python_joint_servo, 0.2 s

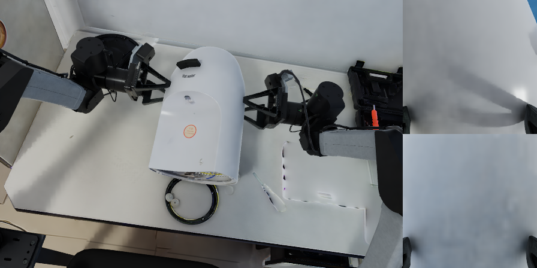R joints 17 125 63 58 -75 72, 392 -112 145, -3 100 -2, 25 -1 -97, 95. L joints -20 128 67 59 72 -71, 401 87 143, -2 -100 -1, -31 0 95, 95. Camera -9 2 720, 47 -3 -88, 14 -98 11
right.servo_j([0.293, 2.180, 1.101, 1.015, -1.305, 1.249])
right.gripper.move(0.095)
left.servo_j([-0.342, 2.241, 1.177, 1.038, 1.250, -1.236])
left.gripper.move(0.095)

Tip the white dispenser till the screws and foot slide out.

right.servo_j([0.345, 2.085, 1.070, 1.096, -1.316, 1.168])
right.gripper.move(0.094)
left.servo_j([-0.401, 2.129, 1.126, 1.082, 1.239, -1.159])
left.gripper.move(0.093)
